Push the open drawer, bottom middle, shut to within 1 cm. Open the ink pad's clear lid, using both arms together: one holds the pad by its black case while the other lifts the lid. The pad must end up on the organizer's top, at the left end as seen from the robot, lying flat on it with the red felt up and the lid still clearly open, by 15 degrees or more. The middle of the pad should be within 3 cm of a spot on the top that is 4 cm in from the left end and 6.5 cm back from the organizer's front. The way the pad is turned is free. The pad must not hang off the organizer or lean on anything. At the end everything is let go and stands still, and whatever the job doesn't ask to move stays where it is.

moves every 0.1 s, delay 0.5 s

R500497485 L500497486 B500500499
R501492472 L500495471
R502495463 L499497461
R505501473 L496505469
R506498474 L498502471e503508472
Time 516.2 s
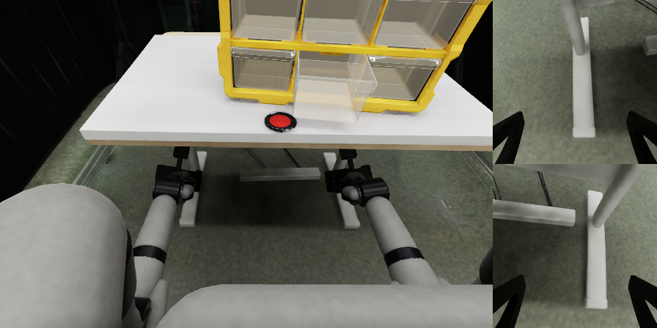C547 R582652385510563577598480504089e575603265 L447652384487564576598520500089e457602265

R504492470e498506469 L499495468e505508467
R504490465e497506463 L500494462
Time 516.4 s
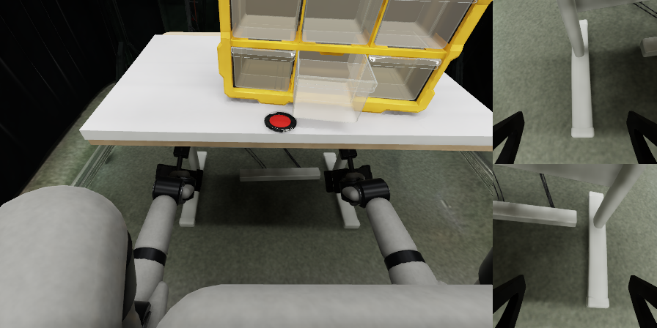C547 R580650383509563577598481504089e575604262 L448650382488563577598520499089e457603263

R502501473 L501504472
R502499474 L499502472
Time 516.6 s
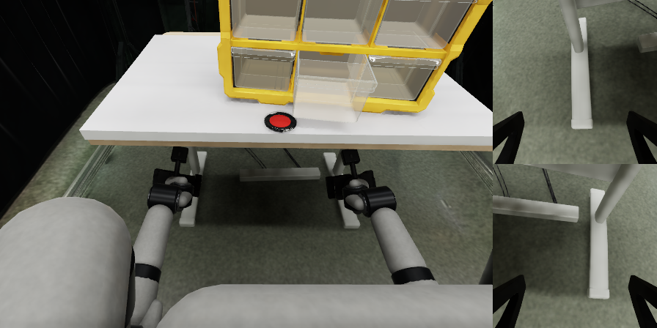C547 R580650376508563577598482505089e576605256 L448649375488563576598520499089e456605256

R503493471 L499495468
R503491465 L500494461
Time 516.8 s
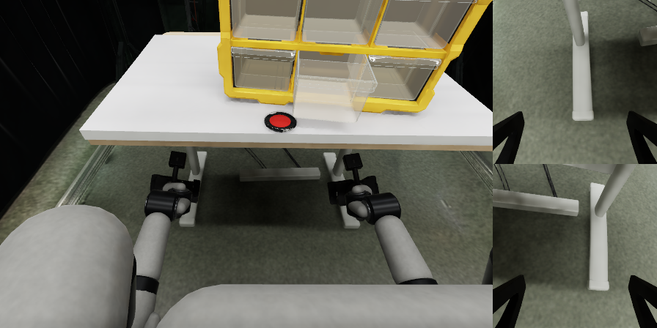C547 R581649371509563577598481504089e576606251 L447648371487563576598520500089e456606251

R500501474 L502503472
R500498475 L502501473
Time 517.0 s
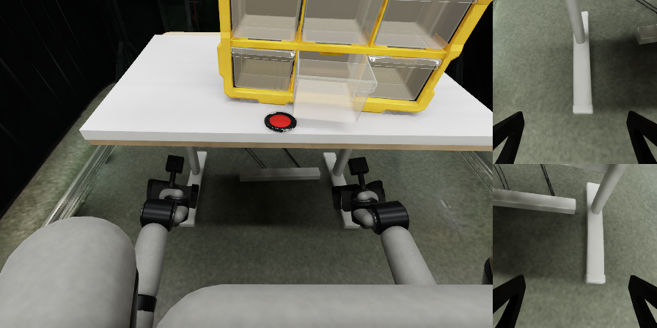C547 R581648364510563577598482503089e576608244 L448647364487563576598520500089e457607245

R500493471 L502495469
R501492464 L501495461
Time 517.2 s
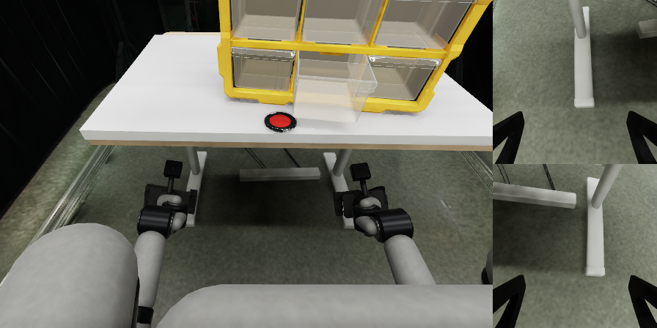C547 R582646360510563577598481503089e576608239 L447646359486563577598521501089e456608240

R499500473 L503503471
R499497475 L503500473
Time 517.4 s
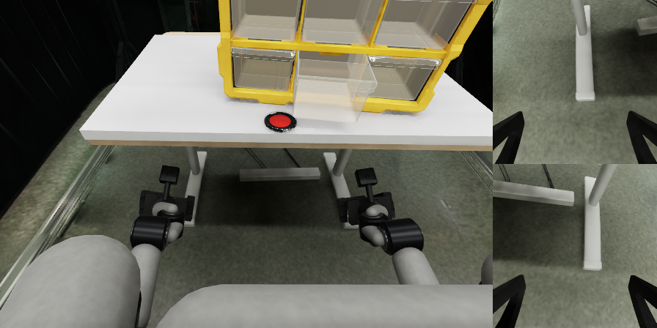C547 R582646353510563577598480503089e576608233 L447645353486563576598521501089e456608233

R499492471 L502494469
R500491464 L503493462
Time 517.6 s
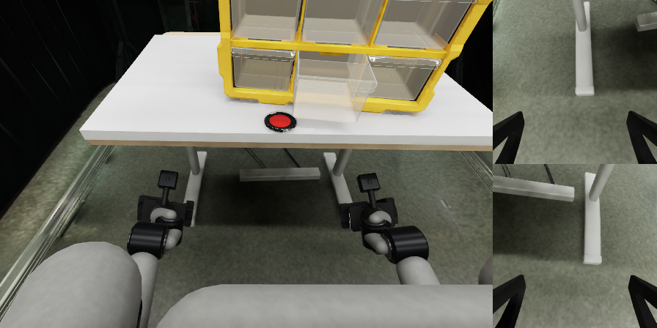C547 R582644348511563577598480502089e576607228 L447643348486563577598521501089e456607229

R503496475499498497500e549459489 L500498473498502502500e456461486
R502487478501497499500 L500488476501504500500
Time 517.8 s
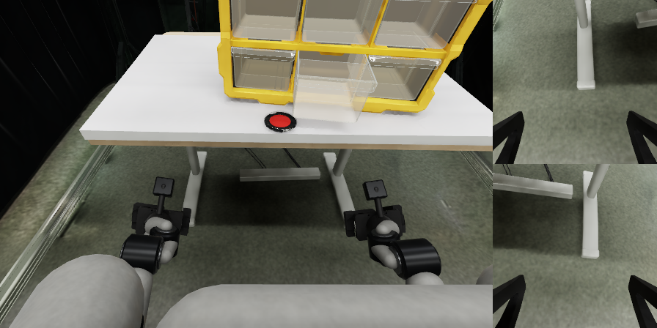C547 R583644341511563577598480502089e576606221 L447643341486563576598521501089e457606222

R500481486500500500500 L502482484500501500500
R503478479501498499500 L501481477500503500500
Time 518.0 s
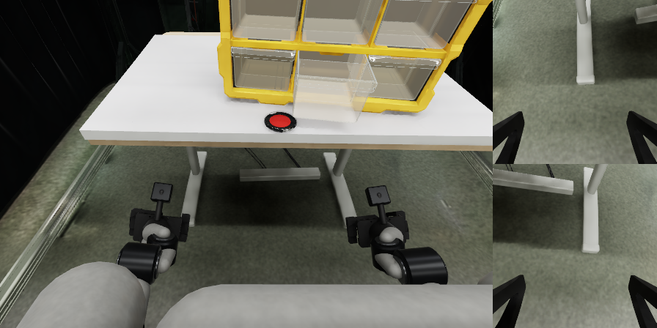C547 R582642337510563577598482502089e579603217 L447642337486563576598519501089e454604218

R499479484500500500500 L505480482499500499500
R499486489497501498500 L503486488497500502500
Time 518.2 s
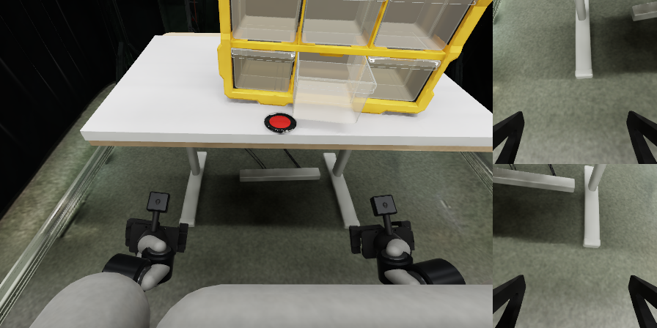C547 R582643330510564577598481503089e590596213 L447642330487564576598520500089e442596213

R500475494502499501500 L502477491502502498500
R503471497503500500500 L499473495502501500500
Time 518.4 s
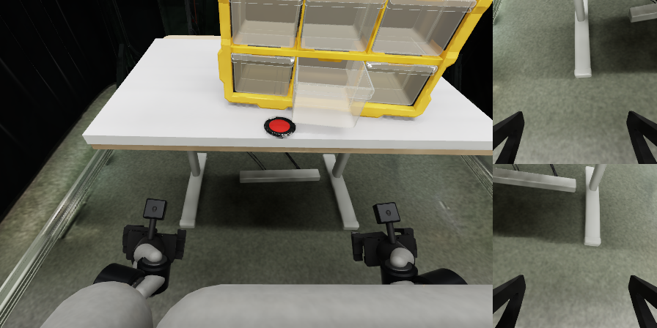C546 R583644328509563577598482503089e595592213 L446643329488563577598519499089e437592214

R499481495498500498500 L506484492497499501500e506478497
R498477496500500500500 L505478492499501499500
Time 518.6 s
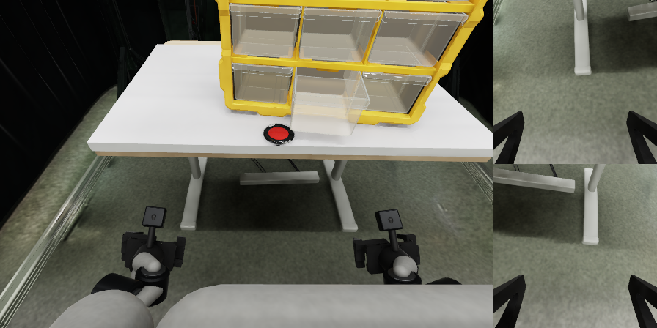C546 R582647322509562578598482503089e595591208 L445646324489563577598519499089e435592209

R502472498501501499500e498472496 L498471495502500500500
R502477496 L501479494499500502500
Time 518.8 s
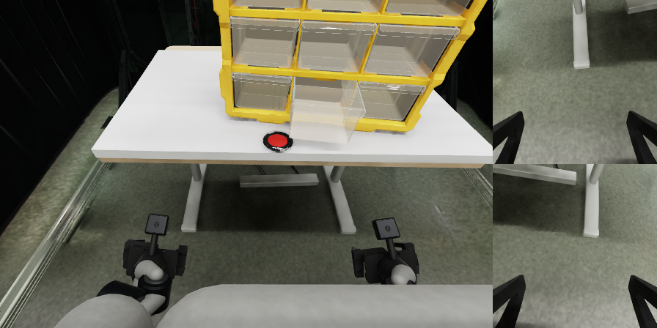C546 R580650324509564577598482503089e593591211 L444649326488563576598519499089e433592212

R499470499 L505474495499500499500
R501470498499501499500 L500471496499499500500e508473495
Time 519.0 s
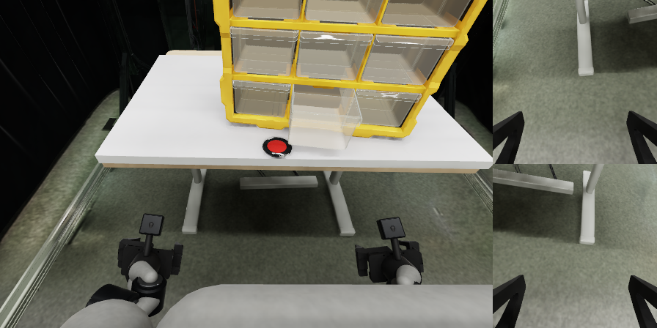C546 R583647320509562578598481504089e597588207 L445646321488562578598520499089e435589206

R501477499501500500500 L501479498
R501468502501500500500 L504472498
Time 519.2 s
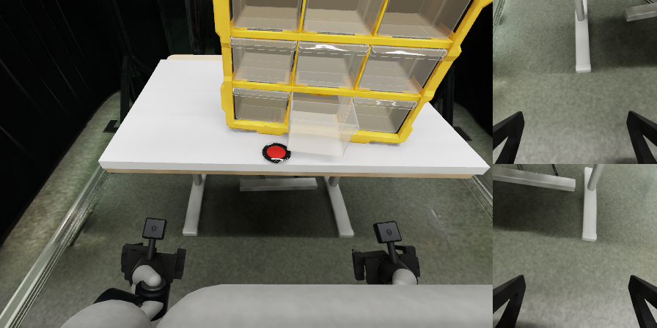C546 R580653316509564577598482504089e594593203 L445653316489564576598519499089e436594203

R501472500 L500472498e501471498
R500478500 L502478501
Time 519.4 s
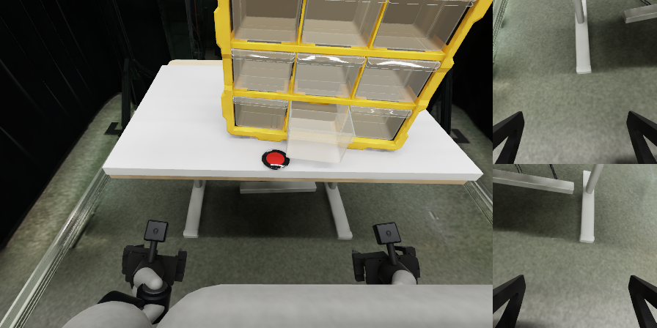C547 R581651317510564576598481504089e595589205 L446650318488564576598520499089e436590205

R501468501500501499500 L504471497
R501471500501500499500 L502473498e502472498
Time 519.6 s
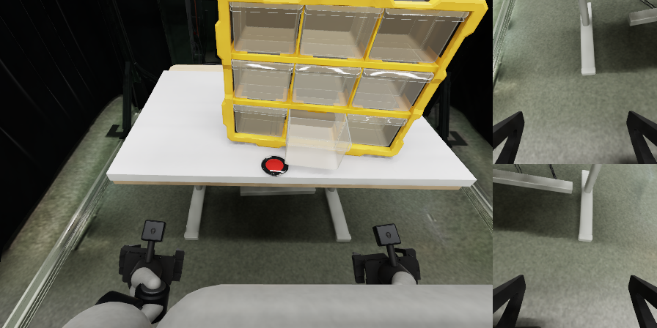C546 R581652317510564576598480504089e593591205 L444651318486563576598521500089e436592205

R500458507 L503458504
R502470500 L501472498
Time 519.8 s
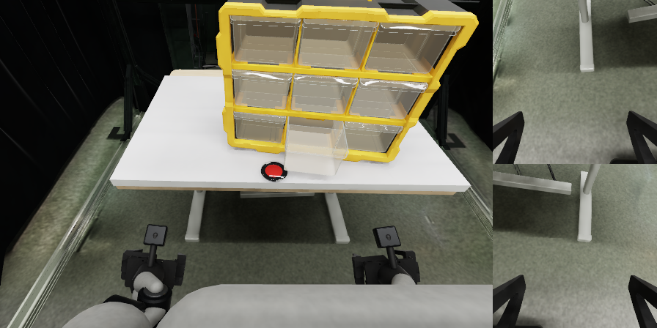C546 R581655314511565576598481502089e592593202 L444655315487565575598520500089e436594203

R501460505 L502462502
R501467502500500500500 L502470498e500468499
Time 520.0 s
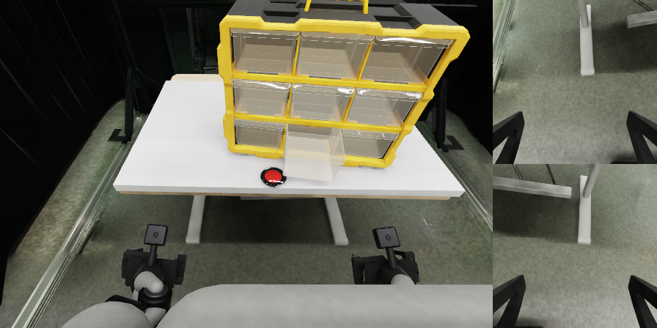C546 R582653317510565575598481503089e595589206 L446652317486565575598520500089e439590205

R501478499501500500500 L502480498
R500466501500501500500 L502468497
